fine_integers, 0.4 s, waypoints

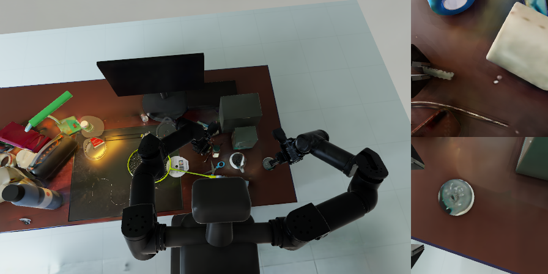R 323 -353 107, 0 1 -100, 34 -94 -1, 88. L 414 42 14, 0 0 -100, -61 -79 0, 10. Camera 28 37 1344, 33 -1 -94, -4 -100 0
32263,-35275,10651,-30868,-5384,-20,8778,41353,4205,1408,29720,-10054,27,977

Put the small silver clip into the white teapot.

32267,-35274,10669,-30865,-5391,-24,8814,40705,2925,14208,29178,-10030,1729,352
